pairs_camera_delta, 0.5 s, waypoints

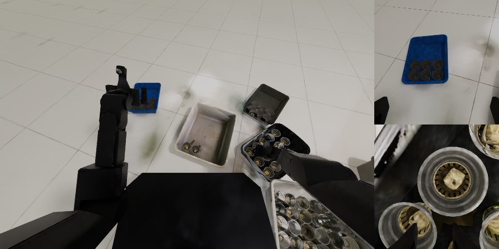R 466 186 803, -5 21 98, 94 33 -2, 34. L -242 -146 526, -10 -47 88, 99 4 13, 99. Base. Camera 857, 0 -50 -87

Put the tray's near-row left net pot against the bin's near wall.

R: position x=+0 y=+8 z=+11 rotation rx=-0.3 ry=+0.0 rz=-0.3 grip=-34 | L: position x=+0 y=+0 z=+1 rotation rx=+0.1 ry=+0.0 rz=+0.0 grip=+1
